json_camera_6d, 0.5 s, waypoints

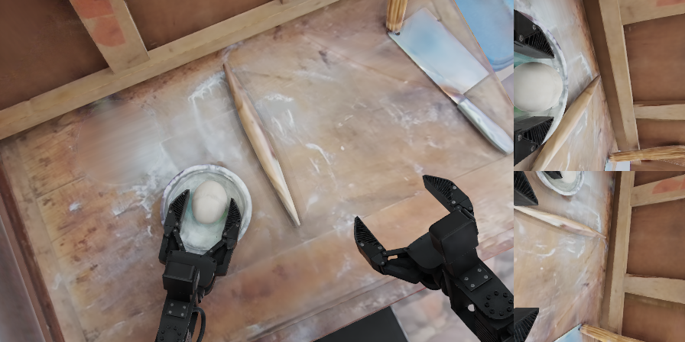R 186 29 908, -41 -57 71, 86 -51 8, 108. L -77 45 1053, 19 -86 47, 98 19 -5, 72. Camera 1090, 0 -22 -97
{"right": {"position": [0.186, 0.029, 0.908], "rotation": [-0.320, -0.640, -0.698, 0.855, -0.512, 0.078], "gripper": 0.108}, "left": {"position": [-0.077, 0.045, 1.053], "rotation": [0.047, -0.468, -0.882, 0.980, 0.193, -0.050], "gripper": 0.072}}

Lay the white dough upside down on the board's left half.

{"right": {"position": [0.186, 0.029, 0.908], "rotation": [-0.320, -0.640, -0.698, 0.855, -0.512, 0.078], "gripper": 0.104}, "left": {"position": [-0.079, 0.044, 1.053], "rotation": [0.045, -0.470, -0.882, 0.980, 0.190, -0.051], "gripper": 0.069}}
